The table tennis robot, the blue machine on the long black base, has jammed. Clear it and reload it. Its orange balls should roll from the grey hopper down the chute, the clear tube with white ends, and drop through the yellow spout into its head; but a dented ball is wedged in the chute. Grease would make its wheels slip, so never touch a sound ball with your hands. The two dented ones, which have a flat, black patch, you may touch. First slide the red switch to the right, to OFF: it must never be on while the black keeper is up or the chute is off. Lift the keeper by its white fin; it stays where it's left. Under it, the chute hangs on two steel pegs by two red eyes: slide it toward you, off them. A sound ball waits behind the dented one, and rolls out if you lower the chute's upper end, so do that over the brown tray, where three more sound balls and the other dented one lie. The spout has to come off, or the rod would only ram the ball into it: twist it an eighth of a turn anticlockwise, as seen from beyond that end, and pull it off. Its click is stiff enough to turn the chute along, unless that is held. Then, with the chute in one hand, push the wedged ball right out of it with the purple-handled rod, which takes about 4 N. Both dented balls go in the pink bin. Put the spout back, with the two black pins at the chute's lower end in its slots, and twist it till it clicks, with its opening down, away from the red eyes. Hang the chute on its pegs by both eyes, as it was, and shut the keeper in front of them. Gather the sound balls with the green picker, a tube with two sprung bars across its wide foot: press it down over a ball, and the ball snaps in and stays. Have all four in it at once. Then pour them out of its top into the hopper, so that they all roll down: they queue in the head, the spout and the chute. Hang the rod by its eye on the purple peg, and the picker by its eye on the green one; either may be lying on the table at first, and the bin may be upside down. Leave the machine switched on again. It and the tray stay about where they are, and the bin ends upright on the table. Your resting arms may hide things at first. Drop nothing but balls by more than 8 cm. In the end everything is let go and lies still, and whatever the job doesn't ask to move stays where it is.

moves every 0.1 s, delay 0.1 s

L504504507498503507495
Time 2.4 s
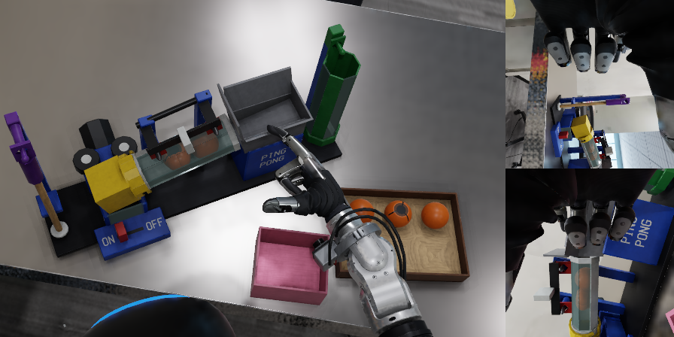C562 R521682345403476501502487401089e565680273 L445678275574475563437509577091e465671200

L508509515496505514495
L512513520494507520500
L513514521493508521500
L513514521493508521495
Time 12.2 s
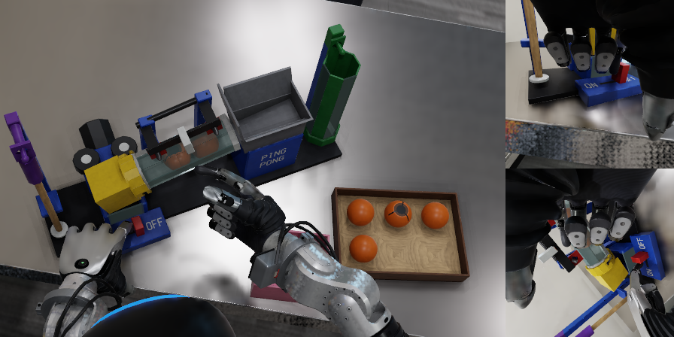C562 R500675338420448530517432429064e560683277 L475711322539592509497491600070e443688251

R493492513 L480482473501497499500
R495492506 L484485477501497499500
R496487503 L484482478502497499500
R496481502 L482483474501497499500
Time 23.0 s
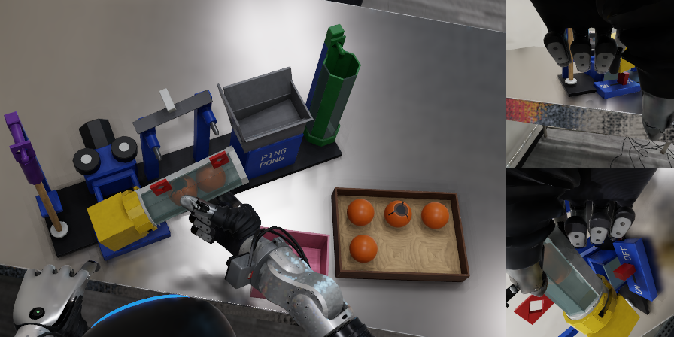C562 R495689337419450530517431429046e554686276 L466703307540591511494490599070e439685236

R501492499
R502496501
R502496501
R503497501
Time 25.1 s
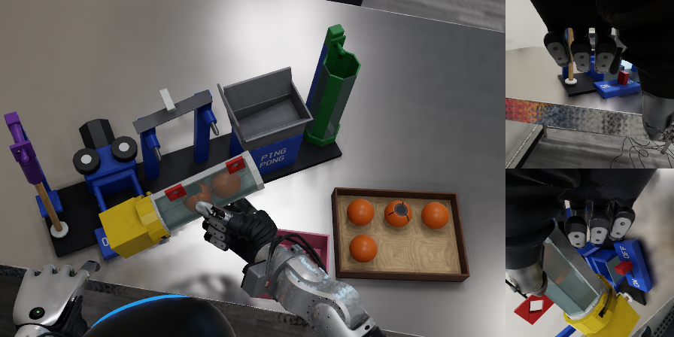C562 R503686334419450532517429432046e561683272 L466703307540591511494490599070e439685236

R524489490497497502490
R529492488496497502490
R538494486495496500490
R527492491497497501490
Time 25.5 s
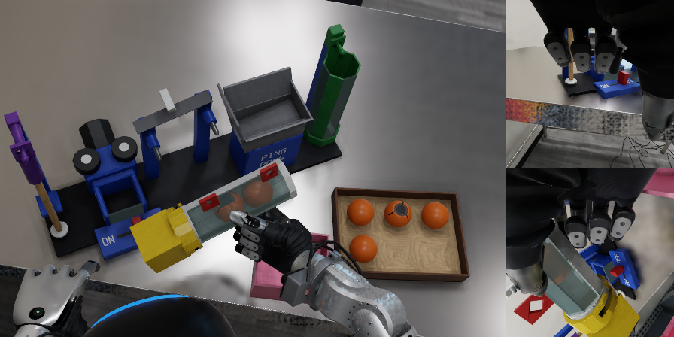C562 R513684330419451532520425437046e568677267 L466703307540591511494490599070e439685236

R527494491497497501490
R532496490496497501490
R540499488495497500490
R530498493497499501490
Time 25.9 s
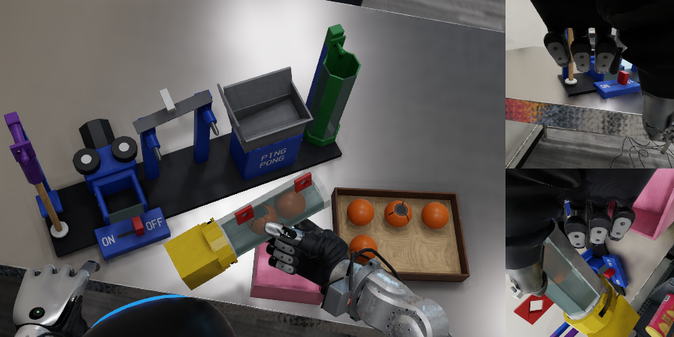C562 R524683326418452531523422441046e574670262 L466703307540591511494490599070e439685236

R530499493497499501490
R534501490496498500490
R542504488494498499490
R530502492496499500490
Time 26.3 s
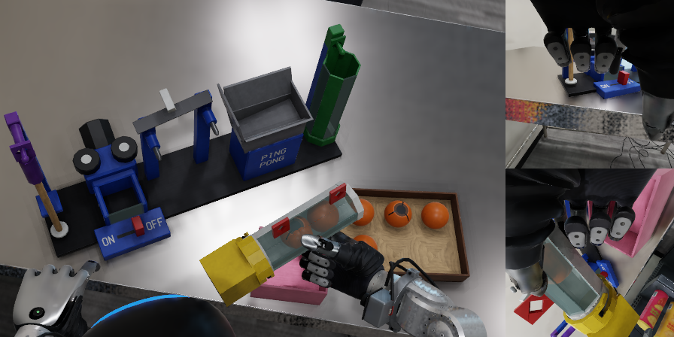C562 R534683321418452531526420446046e577664258 L466703307540591511494490599070e439685236

R529508493497499499490
R530513492497498499490
R528514494497499497490
R524514495497500498490
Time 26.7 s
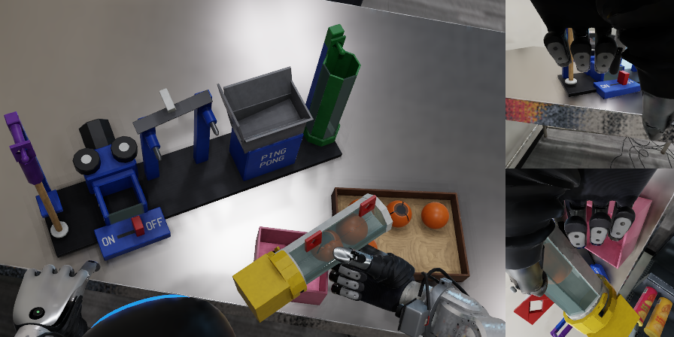C562 R542685319417452529528419448046e578661256 L466703307540591511494490599070e439685236

R521515494496500498490
R522516494496500498490
R519513494497500498490
R515510495497500498490
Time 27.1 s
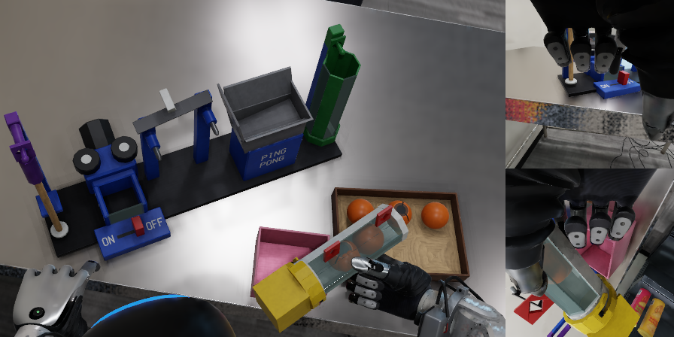C562 R547689317417453529529418451046e578661256 L466703307540591511494490599070e439685236

R512509496497500499490
R511508497496500500490
R512508497496500501490
R512508497495500501490
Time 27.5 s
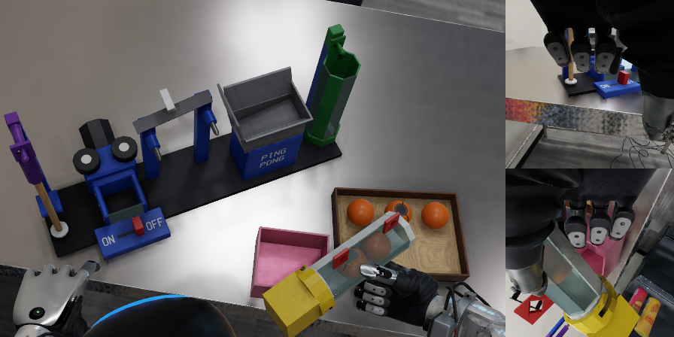C562 R550691316418452529531418453046e578661257 L466703307540591511494490599070e439685236

R513509497495501501490
R511508497495501500490
R509506497492501505490
R507504498490500510490
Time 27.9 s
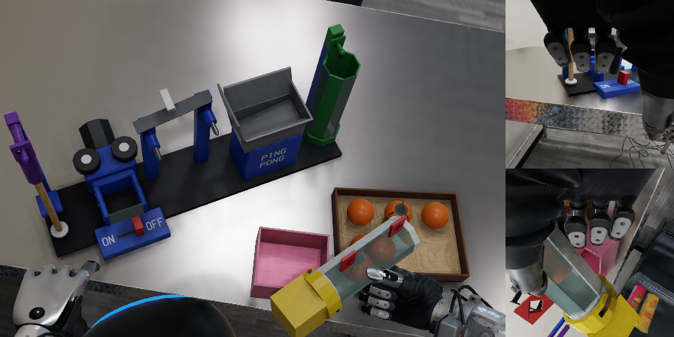C562 R552692315419450531535417456046e578662259 L466703307540591511494490599070e439685236

R506503499487501514490
R506501499486502515490
R506502498489502510490
R506502498494502504490
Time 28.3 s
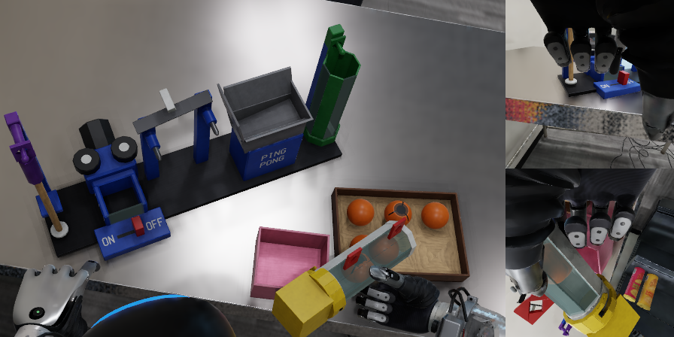C562 R551693315428442537548419466046e578663261 L466703307540591511494490599070e439685236

R506501499497501501490
R505500500
R505501500
R505501499
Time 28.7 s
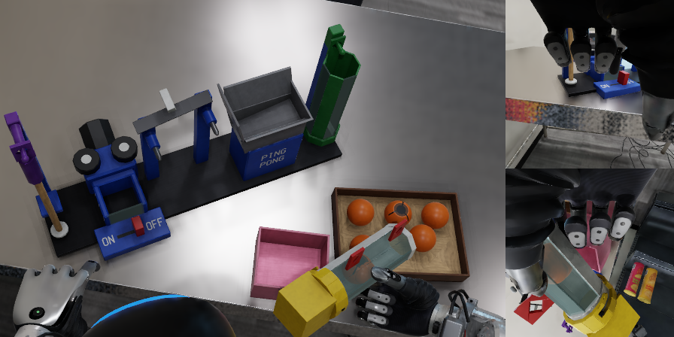C562 R552693315428441537549419467046e578663262 L466703307540591511494490599070e439685236

R505501499
R505501499
R505500500
R505500500
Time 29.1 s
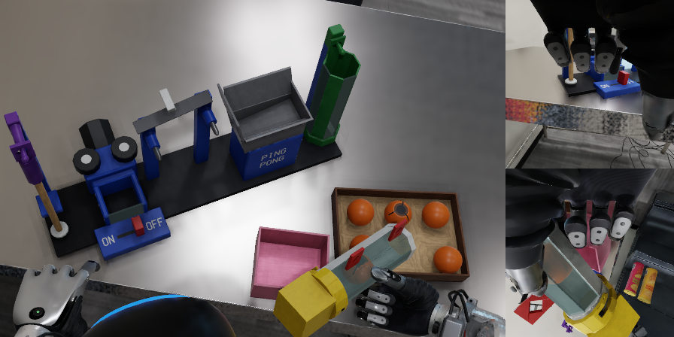C562 R552693315428441537549419467046e578663262 L466703307540591511494490599069e439685236

R504500500
R504500500
R504500500
R504500500
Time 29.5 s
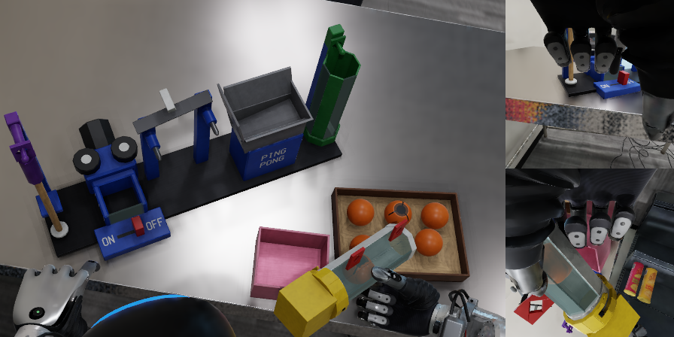C562 R552693315428442538549419467046e578663262 L466703307540591511494490599069e439685236

R504500500
R504500500
R503500500
R502500500
